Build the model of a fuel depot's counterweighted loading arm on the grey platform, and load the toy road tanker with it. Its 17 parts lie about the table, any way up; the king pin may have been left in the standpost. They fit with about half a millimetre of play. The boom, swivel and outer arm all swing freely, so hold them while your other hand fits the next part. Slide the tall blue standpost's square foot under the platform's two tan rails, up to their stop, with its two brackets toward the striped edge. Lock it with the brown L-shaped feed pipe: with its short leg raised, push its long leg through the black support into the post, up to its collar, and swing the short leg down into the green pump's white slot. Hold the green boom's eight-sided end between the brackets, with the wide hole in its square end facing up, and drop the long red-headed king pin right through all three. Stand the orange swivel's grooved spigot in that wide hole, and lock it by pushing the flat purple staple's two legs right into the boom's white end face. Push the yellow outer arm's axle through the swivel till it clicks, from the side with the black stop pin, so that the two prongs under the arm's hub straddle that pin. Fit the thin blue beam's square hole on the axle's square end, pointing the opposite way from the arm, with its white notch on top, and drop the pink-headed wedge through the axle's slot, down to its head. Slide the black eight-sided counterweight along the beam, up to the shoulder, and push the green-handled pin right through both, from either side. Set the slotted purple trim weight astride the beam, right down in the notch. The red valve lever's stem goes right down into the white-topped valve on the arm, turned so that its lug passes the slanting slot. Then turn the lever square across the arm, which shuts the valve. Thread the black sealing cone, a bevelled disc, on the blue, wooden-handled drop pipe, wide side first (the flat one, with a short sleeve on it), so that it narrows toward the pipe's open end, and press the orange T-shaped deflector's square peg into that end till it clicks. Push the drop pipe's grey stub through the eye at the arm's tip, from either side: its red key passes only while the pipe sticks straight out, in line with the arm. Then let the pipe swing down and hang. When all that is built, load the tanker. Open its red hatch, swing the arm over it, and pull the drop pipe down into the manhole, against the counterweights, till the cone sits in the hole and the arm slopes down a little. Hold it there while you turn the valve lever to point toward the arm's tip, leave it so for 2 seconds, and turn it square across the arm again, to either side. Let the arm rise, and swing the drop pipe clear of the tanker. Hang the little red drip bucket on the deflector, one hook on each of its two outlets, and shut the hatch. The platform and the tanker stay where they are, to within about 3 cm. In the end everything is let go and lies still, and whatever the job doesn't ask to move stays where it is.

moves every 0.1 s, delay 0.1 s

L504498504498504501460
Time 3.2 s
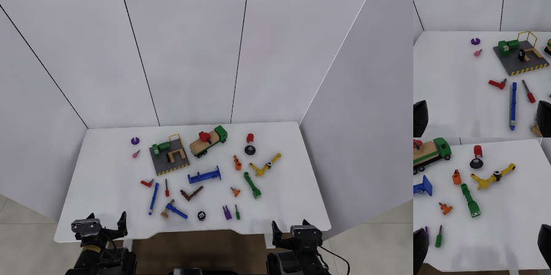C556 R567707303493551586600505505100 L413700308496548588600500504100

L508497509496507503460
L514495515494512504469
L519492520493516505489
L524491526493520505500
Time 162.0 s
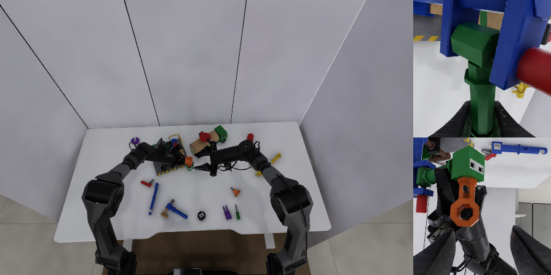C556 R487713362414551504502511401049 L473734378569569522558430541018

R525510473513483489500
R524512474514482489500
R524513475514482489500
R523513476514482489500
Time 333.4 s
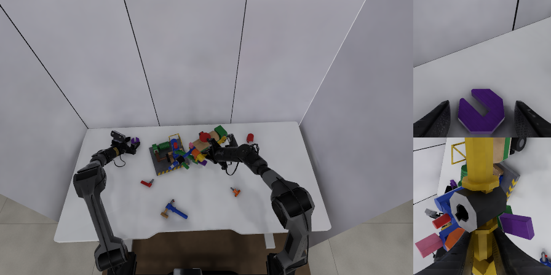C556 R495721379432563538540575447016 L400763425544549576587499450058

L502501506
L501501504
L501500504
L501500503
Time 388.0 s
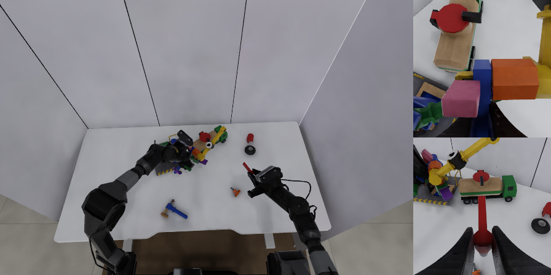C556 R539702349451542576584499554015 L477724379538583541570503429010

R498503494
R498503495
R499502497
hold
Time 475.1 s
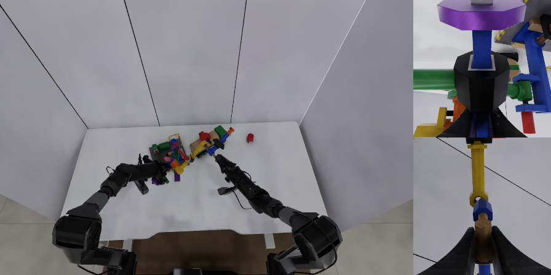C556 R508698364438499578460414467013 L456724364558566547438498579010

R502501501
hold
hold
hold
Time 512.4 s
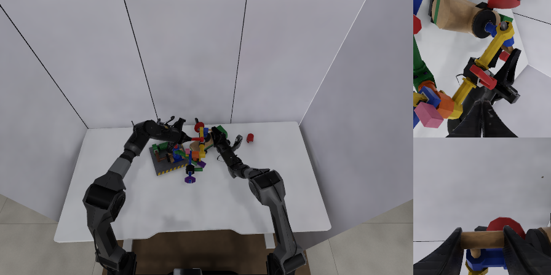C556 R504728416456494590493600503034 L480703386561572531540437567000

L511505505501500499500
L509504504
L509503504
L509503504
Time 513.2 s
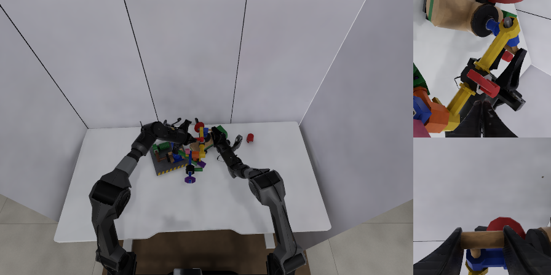C556 R504728416456494590493600503034 L484708388561573530541438567000

L503497502
L503497502
L502498501
hold
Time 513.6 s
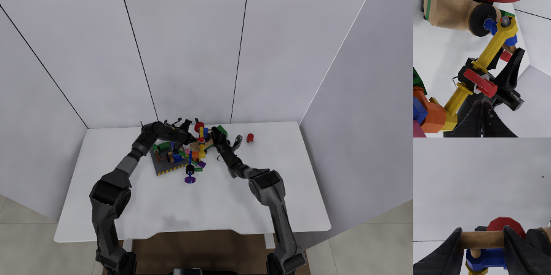C556 R504728416456494590493600503034 L485707388562572531540437567000

hold
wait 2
L499504500
L498509500
L498513499
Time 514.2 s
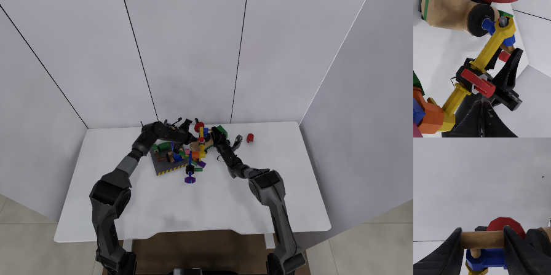C556 R504728416456494590493600503034 L485708389562572532539437567000

L498516499
L498516499
L497515499
L497511500
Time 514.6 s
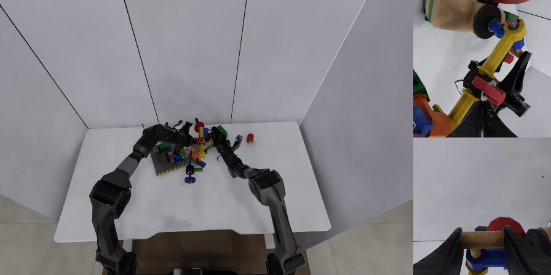C556 R504728416456494590493600503034 L485712388562572532539437567000

L497506500
L496504507
L495504513
L495504518
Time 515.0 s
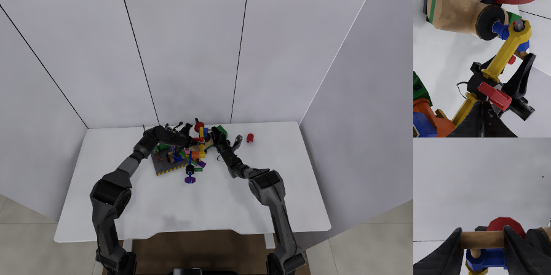C556 R504728416456494590493600503034 L485714389562572532539436566000

L494503519
L494503519
L495503519
L497504518
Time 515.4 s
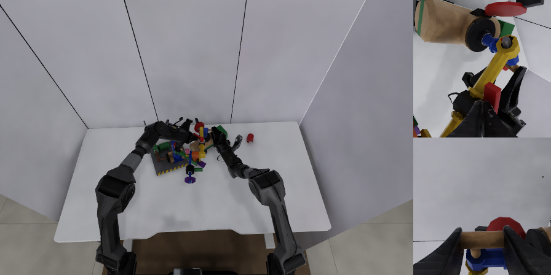C556 R504728416456494590493600503034 L485714396563571532539436566000

L498504515
L497504510
L499504506
L500503505
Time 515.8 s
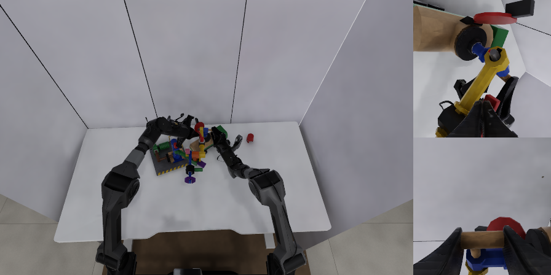C556 R504728416456494590493600503034 L487715401563571532538436566000

L502503504
L501503503
L503503502
L505503501
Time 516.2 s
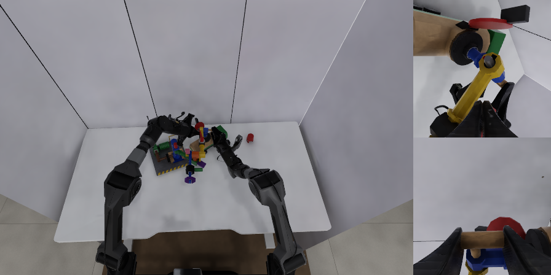C556 R504728416456494590493600503034 L487715403563571533538436567000

L504503499
L501502498
L499502497
L499502497
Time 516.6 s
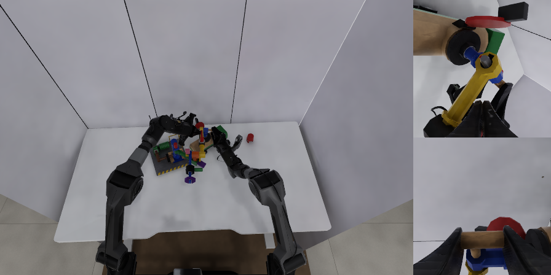C556 R504728416456494590493600503034 L489715404563571533538436567000

L499502497
L498502497
L499502498
hold
hold
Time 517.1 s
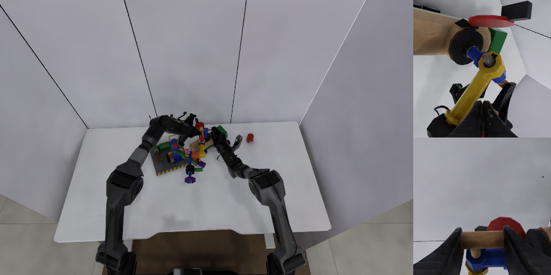C556 R504728416456494590493600503034 L488716403562572532539437567000

hold
L498495500501501501500
L497490500502500503500
L498486501504500505500
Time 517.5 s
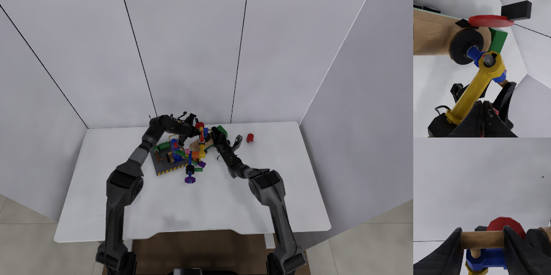C556 R504728416456494590493600503034 L488715403561572532541437566000

L499484502505500506500
L502485502506501507500
L504488501506502508500
L506494500506503509500
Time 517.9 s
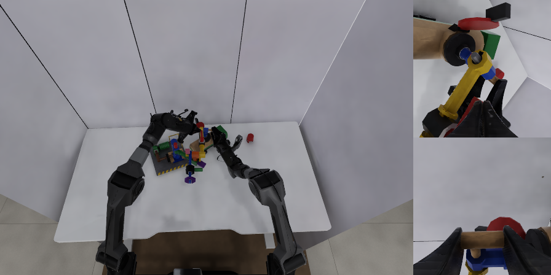C556 R504728416456494590493600503034 L489710404556575536546436561000

L507500500505503509500
L508502500505503509500
L508502501505502509500
L508502501506502510500
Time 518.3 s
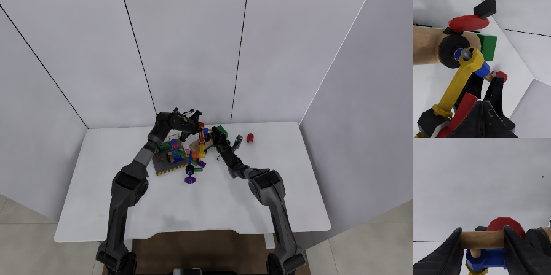C556 R504728416456494590493600503034 L491710404551577538554437556000

L507501501506502510500
L507501501506502509500
L507500501506503509500
L507500501506503509500
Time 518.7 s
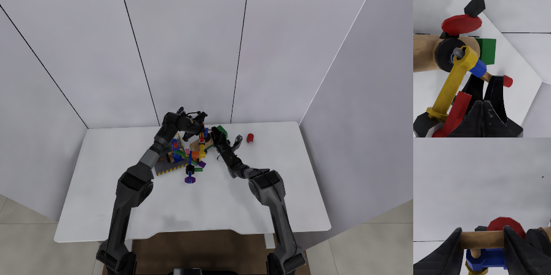C556 R504728416456494590493600503034 L494710403544579542562439550000

L507500501506503509500
L507502501506502509500
L507504501506502509500
L504507500504501506500
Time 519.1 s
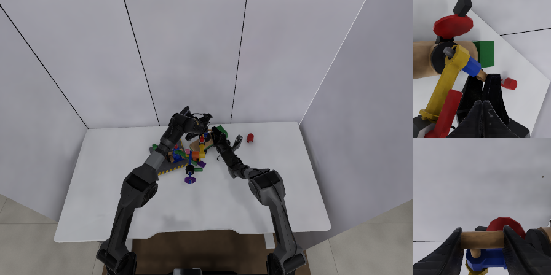C556 R504728416456494590493600503034 L497710403538580546570443543000

L501508500502500503500
L499509501
L499506502
L500500502503500499500
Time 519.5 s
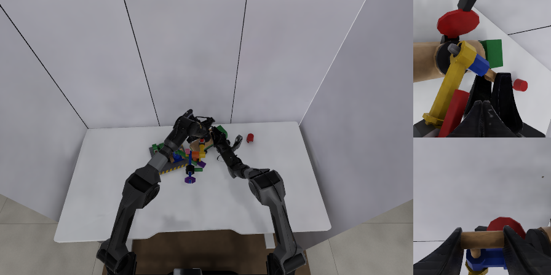C556 R504728416456494590493600503034 L497715403534582545573446542000

L500495502503500499500
L500493502503500499500
L500492502503500498500
L500492502503499498500
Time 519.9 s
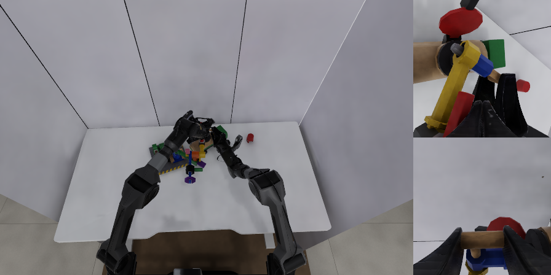C556 R504728416456494590493600503034 L497716403534582546573446542000

L500493502503499498500
L500494502
L500497501
hold
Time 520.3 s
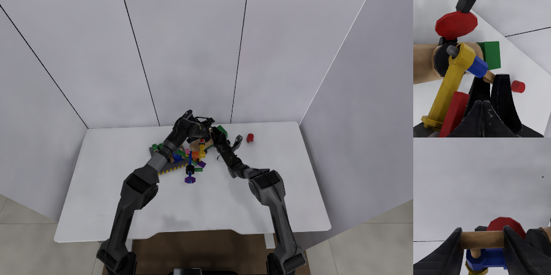C556 R504728416456494590493600503034 L497715403535580548572444541000

hold
hold
hold
hold
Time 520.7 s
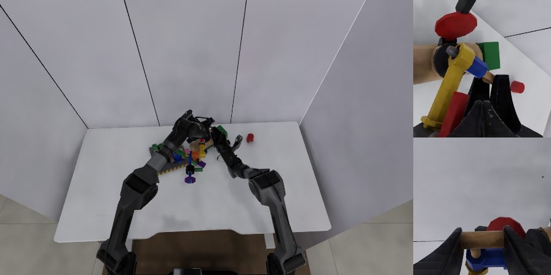C556 R504728416456494590493600503034 L497715403535580548572444541000

L490500501498501499500
L481500502496502498500
L474500504495504497500
L470501506493505496500
L479503503494504498500
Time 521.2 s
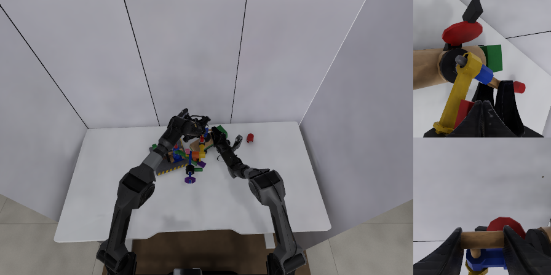C556 R504728416456494590493600503034 L492714404538581546572443541000

L484502496493503497500
L487502491492503496500
L491502490493503497500
L492503490493500496500
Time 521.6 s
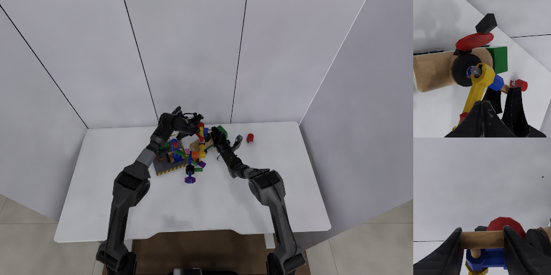C556 R504728416456494590493600503034 L487713405542581540570443542000

L493503491493498496500
L495503491492497495500
L496503493492495495500
L496503492492495495500
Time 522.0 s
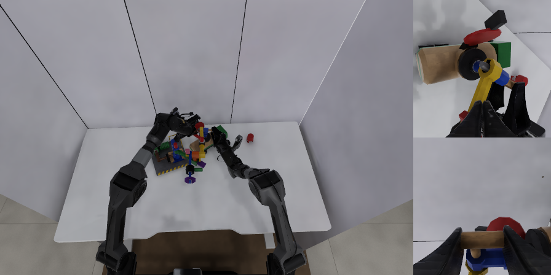C556 R504728416456494590493600503034 L485713403544582537567442546000

L496503492492495495500
L497503492493496495500
L497503492493497496500
L498503493494497496500
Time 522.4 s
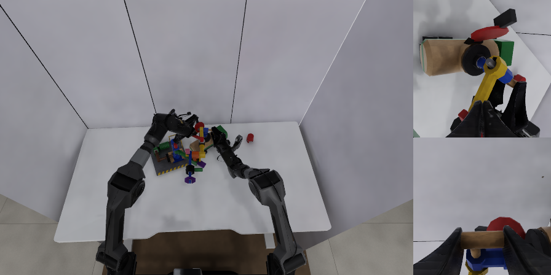C556 R504728416456494590493600503034 L484713401546582535562442554000

L498503494494497496500
L498503494494497497500
L498503495495497497500
L498503494495497497500
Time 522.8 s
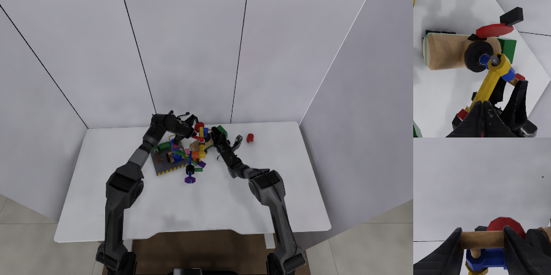C556 R504728416456494590493600503034 L483713400547582534559443557000

L498503494495498497500
L499503496496498497500
L500503498497499498500
L500503499
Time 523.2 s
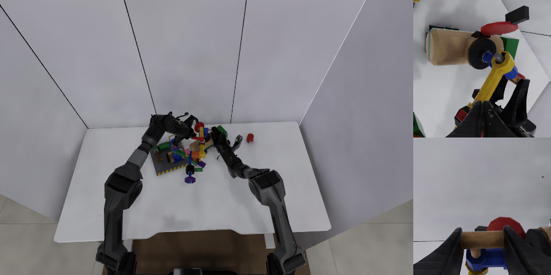C556 R504728416456494590493600503034 L483713399547582533556443560000

L500503499
L500503499
L500503499
L499503499
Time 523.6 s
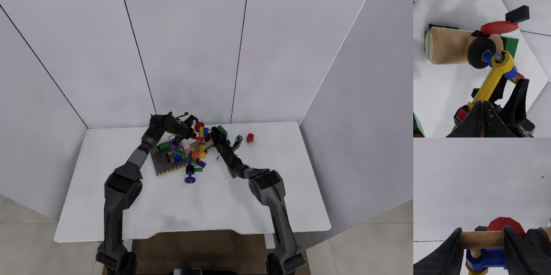C556 R504728416456494590493600503034 L483713399548581533555443561000

L499503499
L500503499
L500502500
L500502499
L500502499
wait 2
L501500497
L501499495
L501499492
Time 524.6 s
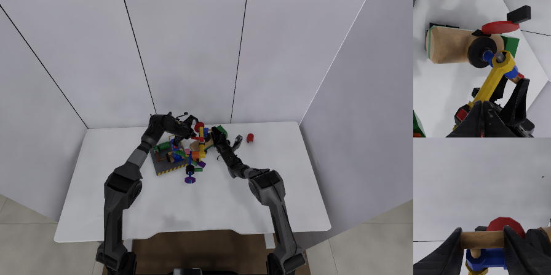C556 R504728416456494590493600503034 L483713398548581532555443561000

L500499491
L500499493
L501498496
L502498498
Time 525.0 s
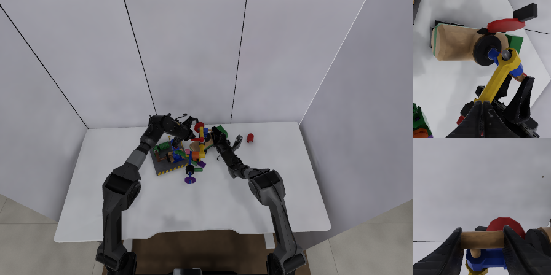C556 R504728416456494590493600503034 L482713397548582531555444562000

L502498498
L502498498
L502497499
L503498499
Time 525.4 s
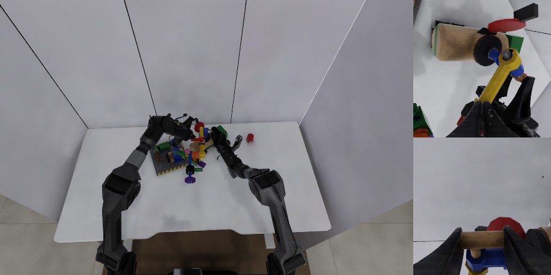C556 R504728416456494590493600503034 L482713396548582531555444562000

L503498499
L502498499
L501497500
L500497501
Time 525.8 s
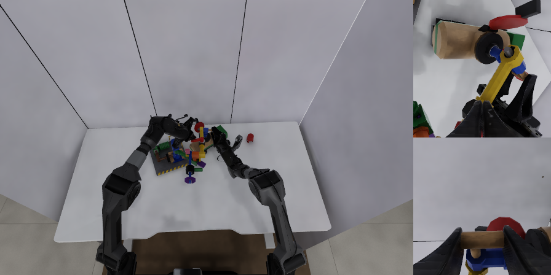C556 R504728416456494590493600503034 L483714396548582530555445562000

L500497502
L500497502
L499497502
L499497502
L500497502
L500497502
L500498501
hold
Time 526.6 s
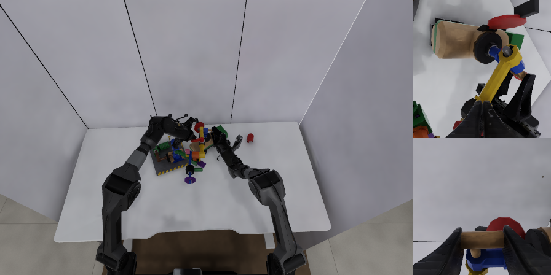C556 R504728416456494590493600503034 L483713396548582531555444562000

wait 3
L500494498
L500488496
L504486489499497498500
L507487481498495496500
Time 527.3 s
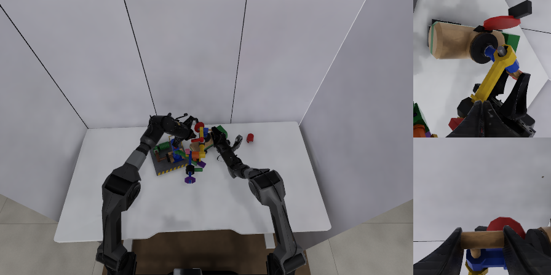C556 R504728416456494590493600503034 L483710396548581533554443562000

L508494476497493495500
L508501479498493495500
L506504484498494495500
L504508490499496497500
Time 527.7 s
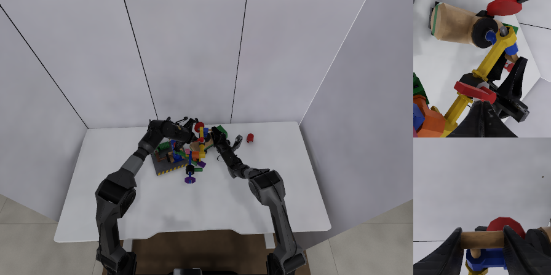C556 R504728416456494590493600503034 L485708388550579535546441566000

L502509495499498498500
L502510497
L502511497
L502511497
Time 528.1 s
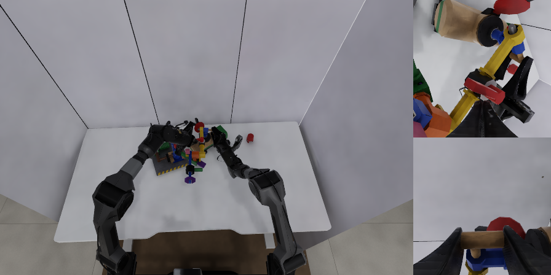C556 R504728416456494590493600503034 L485710387550579536544441568000

L502511497
L502508497
L502505497
L502502498
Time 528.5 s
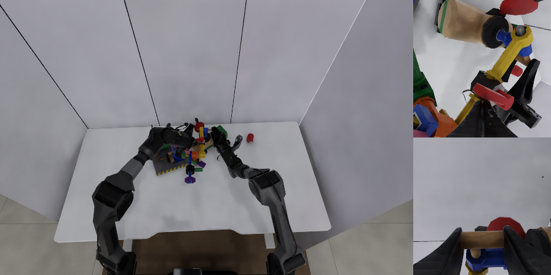C556 R504728416456494590493600503034 L485713387550579536544441568000

L502502498
L502502498
L502502498
L501501498
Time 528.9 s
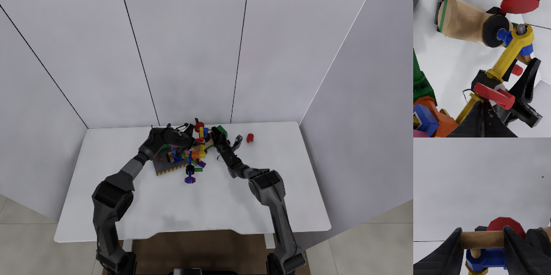C556 R504728416456494590493600503034 L486713387550579536544441568000

hold
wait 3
L498501502
L497501505
L497501506
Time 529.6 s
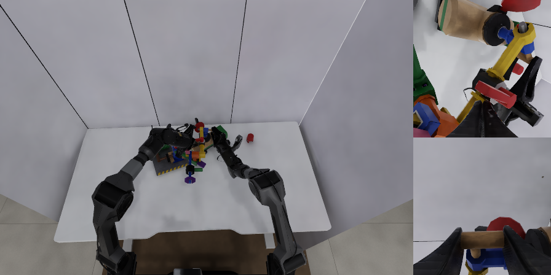C556 R504728416456494590493600503034 L486713386551579535544441567000

L496501508499499500500
L496503509
L494505509
L494506506
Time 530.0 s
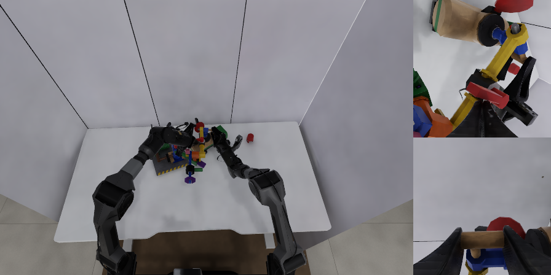C556 R504728416456494590493600503034 L486712388551578536544440567000

L495506503
L496505502
L497505502
L497505502
L497505502
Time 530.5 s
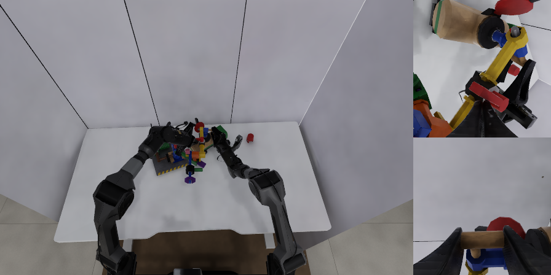C556 R504728416456494590493600503034 L486712389551578536544440567000

L497504502
L498503501
hold
hold
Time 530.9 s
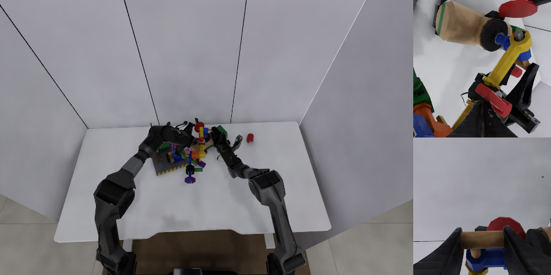C556 R504728416456494590493600503034 L485713389551579535544441568000

hold
L494496496
L488492492
L478488488501503500500
L471484486502506500500
L470485488504511499500
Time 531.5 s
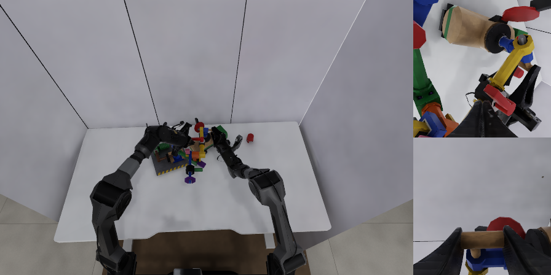C556 R504728416456494590493600503034 L480712388551579534545442568000

L472488491506514499500
R501493499 L476490492507516498500
R503485498501502500500 L479490492508516497500
R503480498 L482489492509515496500
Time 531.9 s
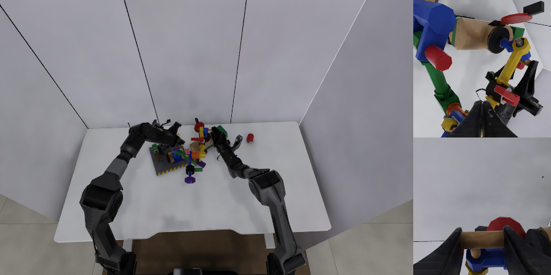C556 R504727416456494590493600503034 L469708386558575531553436556000

R503477499 L484488493509514496500
R502476500 L491491494506510497500
R503475500 L497494495503505499500
R503475500 L500496495
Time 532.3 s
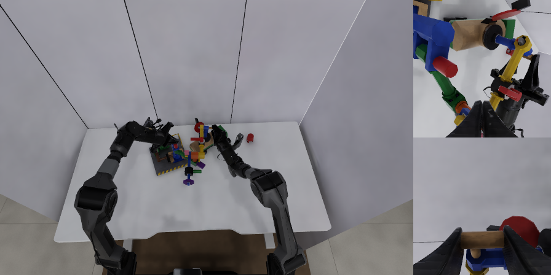C556 R505721416457494590493600503034 L465706386564571529556431545000

R504475500 L502497495
R503475500501500500500 L502497495
R503474501501499501500 L501497495
R503480501 L501498496
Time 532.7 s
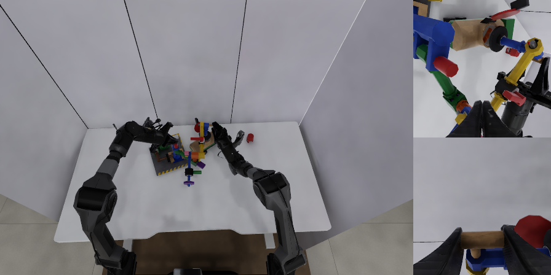C556 R505716415457495590493600503034 L464705385564571529556431545000

R503480502 L502499498
R503479502502498501500 L502500499
R503478503502498501500
R503480503503498500500
